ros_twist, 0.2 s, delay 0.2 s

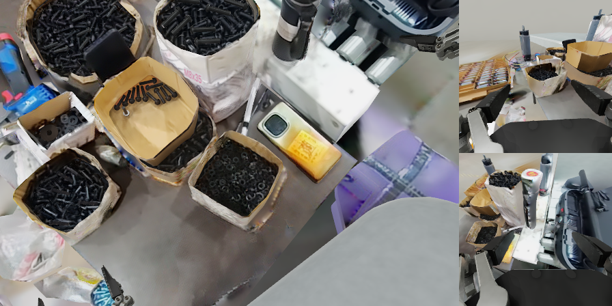R 294 -450 279, 74 31 -59, 37 -93 -2, 100. L 295 200 141, 95 -15 -26, -16 -99 1, 100. Camera 109 33 964, 24 -18 -95, -59 -81 0

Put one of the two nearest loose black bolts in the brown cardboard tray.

right_twist: {linear: {x: 0.000, y: 0.000, z: 0.000}, angular: {x: 0.00, y: 0.00, z: 0.00}}
right_gripper: {position: 0.100}
left_twist: {linear: {x: 0.044, y: -0.008, z: 0.011}, angular: {x: 0.45, y: 0.28, z: -0.67}}
left_gripper: {position: 0.087}
